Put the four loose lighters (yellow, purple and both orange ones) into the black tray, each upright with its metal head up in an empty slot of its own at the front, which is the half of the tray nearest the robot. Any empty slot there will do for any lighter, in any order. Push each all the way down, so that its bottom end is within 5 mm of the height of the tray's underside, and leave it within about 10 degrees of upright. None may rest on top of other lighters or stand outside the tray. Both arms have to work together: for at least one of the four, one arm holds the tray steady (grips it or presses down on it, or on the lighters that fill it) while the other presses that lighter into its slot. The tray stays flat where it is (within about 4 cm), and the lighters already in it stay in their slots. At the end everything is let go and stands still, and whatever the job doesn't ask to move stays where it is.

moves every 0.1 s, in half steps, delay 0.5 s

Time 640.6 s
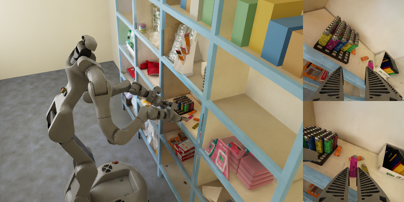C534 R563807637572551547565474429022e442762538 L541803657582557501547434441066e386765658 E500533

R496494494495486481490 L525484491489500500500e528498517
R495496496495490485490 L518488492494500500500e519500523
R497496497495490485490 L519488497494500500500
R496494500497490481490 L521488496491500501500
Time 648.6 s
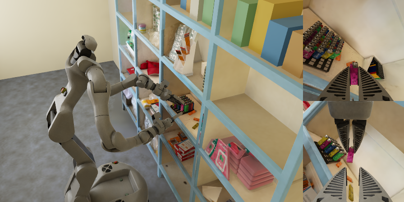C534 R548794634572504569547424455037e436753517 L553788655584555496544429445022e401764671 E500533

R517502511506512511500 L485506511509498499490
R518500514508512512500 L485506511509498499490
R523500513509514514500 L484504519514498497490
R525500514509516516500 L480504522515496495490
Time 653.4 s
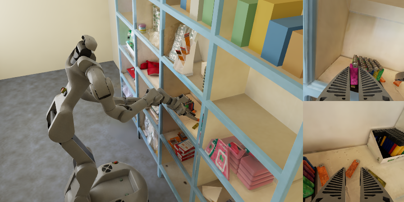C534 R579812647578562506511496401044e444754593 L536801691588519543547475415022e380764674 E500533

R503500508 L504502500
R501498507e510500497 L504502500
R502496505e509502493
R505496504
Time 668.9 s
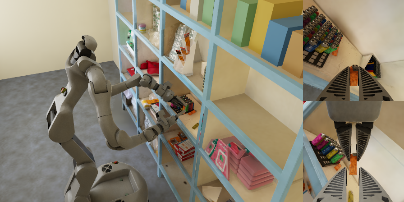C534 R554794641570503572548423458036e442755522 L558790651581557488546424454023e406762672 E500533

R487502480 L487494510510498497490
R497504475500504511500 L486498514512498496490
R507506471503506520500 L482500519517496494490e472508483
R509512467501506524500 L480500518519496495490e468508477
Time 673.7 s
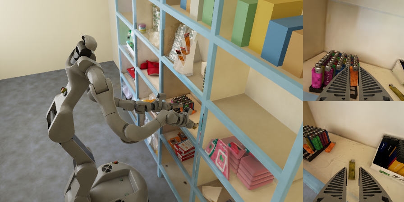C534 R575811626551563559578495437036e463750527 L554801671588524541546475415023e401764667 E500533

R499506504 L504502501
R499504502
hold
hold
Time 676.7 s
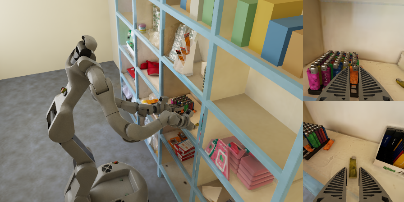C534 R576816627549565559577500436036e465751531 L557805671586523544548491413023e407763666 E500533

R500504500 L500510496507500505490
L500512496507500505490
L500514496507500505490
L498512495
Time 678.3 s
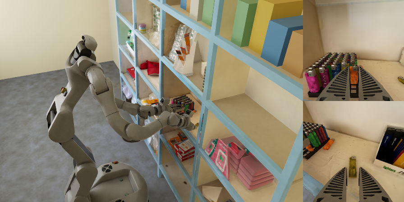C534 R576817627549565558577500436036e465751531 L558805670585522547549499413023e410762664 E500533

R500480500500500500493
R500474500499498487490 L489502496
R496474499498494473490 L482502491
R488484502498492473490 L475504486490500503511
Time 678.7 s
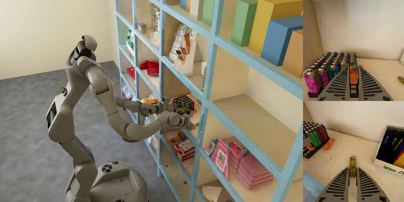C534 R576817627548565558577500436022e465751531 L559805671584527546549499413027e410762664 E500533

R483496504498494478490 L472504484481502503511
R485496505497496480490 L470504484475502503507
R488498504498496488490 L478504489485502500500
R490498504499496487490 L482504486485502500510
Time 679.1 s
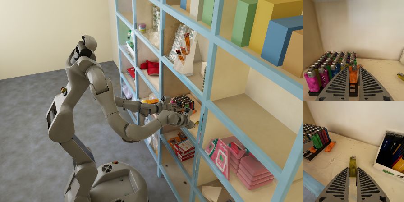C534 R576812627552562559578495437022e463751529 L558805670584528547549498413028e409762664 E500533

R490496504497496480490 L478504485480502503510
R482498508497494480490 L473500481475502503506
R487500506498496488490 L482502486484502502500
R490498504499498487490 L483502484484502502500
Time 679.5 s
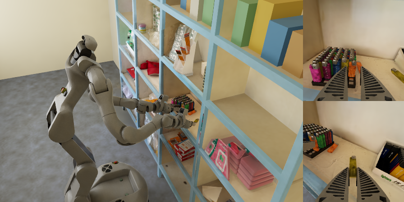C534 R573810628558555560578482440022e457752524 L553805667584534542548488413036e403764663 E500533

R489494506499496480490 L480500481480502503500
R483496510499494480490 L477496478476502501500
R490500503498496488490 L485500483484502502500
R490500503499498487490 L488498482484502502500
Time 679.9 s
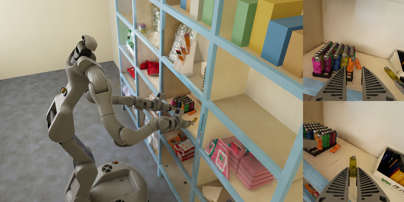C534 R571809630562549561578472443022e453752522 L550804664584540536547477415044e397765662 E500533

R490496504499496480490 L488494476478502502500
R484498509499494480490 L485492473476502501500
R490498504498498488490 L488496480485500500500
R490498504499498487490 L497494480484502502500e500500504
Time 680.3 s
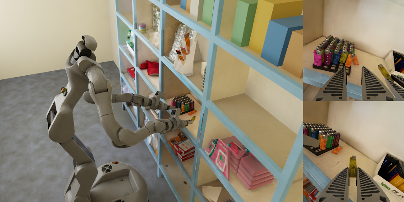C534 R569808632566542563576463446022e450753521 L546804661584545529547466418044e392765660 E500533

R488496508499496480490 L503492475478502502500e507500505
R486496509499494480490 L508484480478502502500
R486492507499494480490 L516484483476502501500
R486490507498494478490 L523480485474502500500
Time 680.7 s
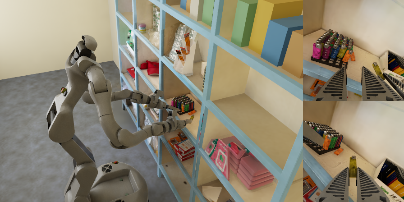C534 R567807632568534564572454448022e448753521 L544802657584549522546455423044e390765658 E500533

R486492507498496478490 L526480489474502500500
R488490508499496480490 L528478490476502501500e532498517
R490486509499494480490 L528480494476502501500e533498524
R493484508498494478490 L527482502478502502500
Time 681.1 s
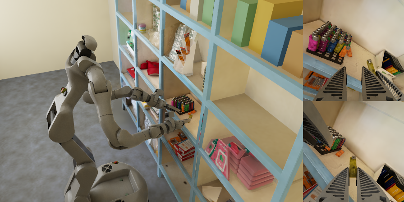C534 R565806634570526566567444451022e446754521 L545801652583554513547445431044e390765658 E500533

R498488506500498485490 L516490502487502501500
R497484507500496483490 L524482494480502501500
R494474510498492473490 L533480494469504503500e540494524
R492478510499494480490 L528480494478502500500e532496532
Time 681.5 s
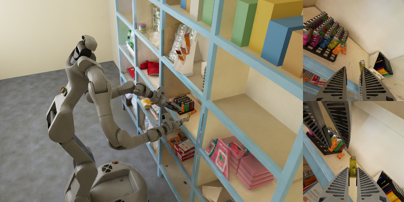C534 R562805635571518568561435454021e445755522 L549798650583555503546434441044e394765658 E500533

R494482510500500494490e493504506 L516490504
R492486510 L506498502
R493492508 L504498500
R493496506 L504498500e508498523
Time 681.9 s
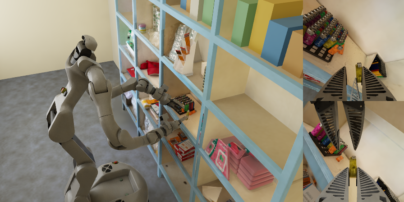C534 R560802636571510570553427457021e445756524 L553795650583556495547427451044e399764660 E500533

R497492503 L505498498e507498524
R497494501 L502502505
R497496501
R498498499
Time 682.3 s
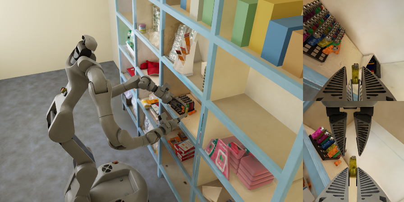C534 R559798639570504572548423458021e445756525 L556793650583555489546422458044e403764663 E500533

R498496499
R500496500 Le504498517
R500496500 Le503498519
R500496500 L501502507
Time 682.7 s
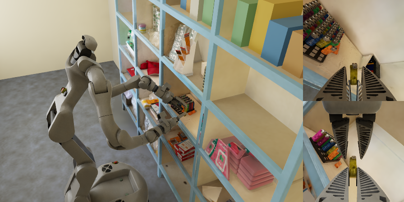C534 R557797640570504572548423458021e444756524 L557792650583555489546422458044e404763666 E500533

hold
R501498498
R501498498
R500498500
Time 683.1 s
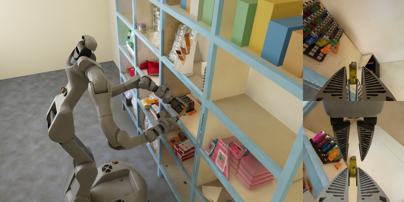C534 R556796641570504572548423458021e443756524 L557792649583555488546422458044e404763667 E500533

R500498500
R501498498
R501498498
R501498498
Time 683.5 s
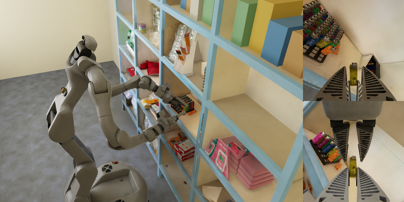C534 R555795641570504572548423458021e443756524 L557792650583555489546422457044e404763668 E500533

R500496500
hold
Le502500512
R503500497 Le502500512
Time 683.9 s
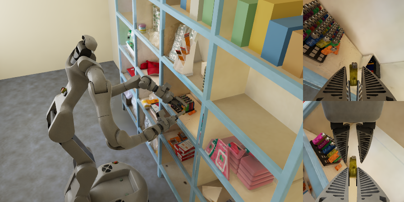C534 R555795642570504572548423458021e443756524 L557792650583555489546422457044e404763669 E500533

R503500497 L500502504
hold
hold
hold
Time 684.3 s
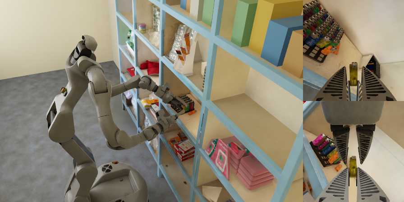C534 R554794643570504572548423458021e442756523 L557792649583555488546422457044e404763669 E500533

hold
L500502500500500500468
L500500500500502500468
L501500498500502500483
L499500497500500500491
L499502497499500502491
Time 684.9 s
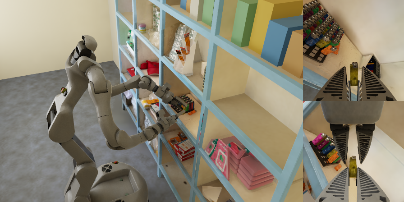C534 R555794642570504571548423458021e442756523 L557792650583555489546422457044e404763670 E500533

L500502500500500500491
hold
hold
R500500500500500500517
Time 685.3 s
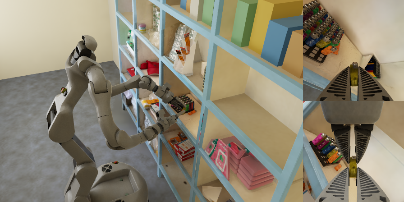C534 R555794642570504571548423458021e442756523 L557792650583555488546422457021e405763671 E500533

R500500500500500500517
R500502500500500500513
hold
hold
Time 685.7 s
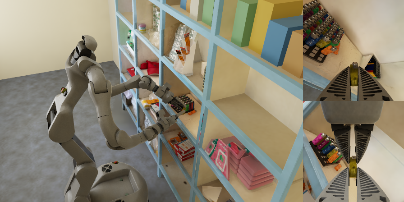C534 R555794642570504571548423458021e442756523 L557792650582555488546422457021e405763670 E500533

hold
hold
R490500492 L501498507
R483498484 L504494512
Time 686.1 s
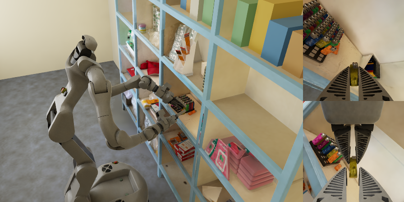C534 R555794642570504571548423458036e442756523 L557792650583555488546422457021e404763670 E500533

R483500484 L504494512
R483502483 L496492509504500500490
R483500478 L489492511512498498490
R479500477 L485490511517496496490
R477500478 L482492512515496495490
R483500484 L487494510510498497490
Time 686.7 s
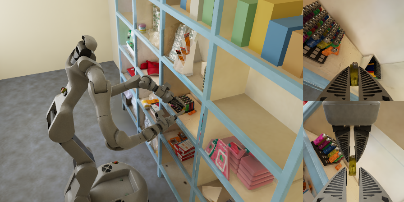C534 R553794641570504571548423458036e441755522 L557792651582555489546422457021e404763671 E500533

R500500494502500512500 L485498516515496495490
R516498502502502522500 L481496520522494494490e471506482
R518498503501502524500 L480498518519494495490e470506479
R518502509500502522500 L483500510517496496490
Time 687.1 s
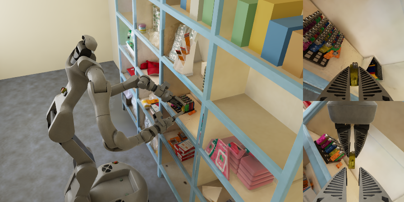C534 R549794636570504571547422458036e439753518 L556790653584555494545425451021e402763671 E500533

R521504513499502523500 L486500514517496494490
R526500517499502523500 L486500520520496493490
R521494513500500515500 L488502515515496495490e480502486
R520496514501502513500 L489504513514496497490e481502482
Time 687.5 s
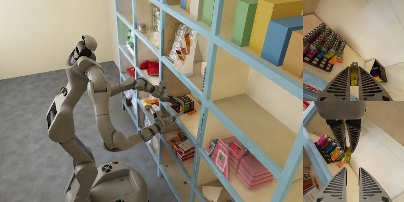C534 R550794636570510571554428457036e439752515 L552790657585552504544431443021e398764670 E500533

R524500516501502520500 L489504511515496495490
R527498519502502522500 L489504513517496494490
R522494515501502513500 L490508513514496497490
R519496516500502515500 L493510512514496497490
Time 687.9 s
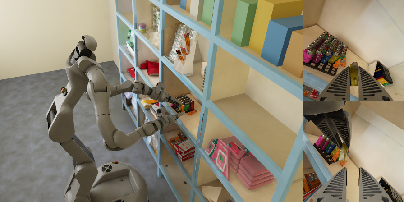C534 R554795638568521570564437457036e442751515 L550790659587547512543437436021e393765669 E500533

R520500519501502520500 L494510515517496496490
R525496523502502522500 L491512516519496495490
R519496518502502516500 L493510512514496497490e492500493
R520494519500502515500 L496512511514496497490e496500490
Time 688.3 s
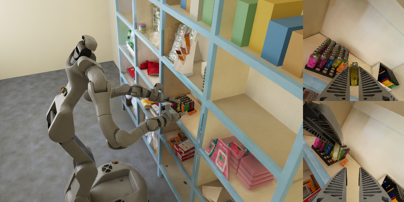C534 R558796640566530569571445456036e446752518 L548790662588542520543443430021e390765667 E500533

R520502521501502520500 L498512510517496496490
R525500523502502522500 L498514510519496495490
R519498516500502515500 L498510510513496494490
R519498516501502513500 L503510510513496494490
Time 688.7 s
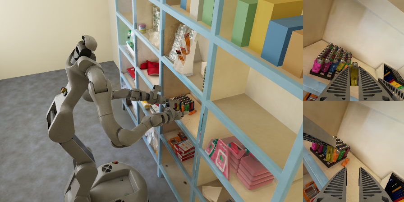C534 R561797643562538569577455455036e450753522 L546791664589537527543450425021e389765668 E500533

R516506519502502518500 L507510509517496496490
R518506520501502520500 L508512507517496496490
R516502519502500518500 L507508509515496495490
R514504519502500516500 L508508507513496494490
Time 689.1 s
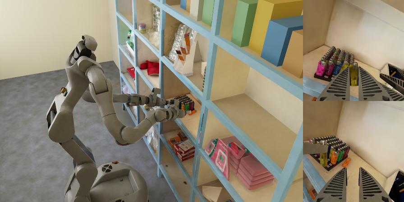C534 R564798647557546568582465454036e456754527 L546794666589531533544458420021e388765667 E500533

R511508515501502513500e519504533 L510506506512496496490
R507508516501502513500e515504532 L511506504510496496490
R507508514501500513500 L509504504510496496490
R508504512502500512500 L509504504510498497490
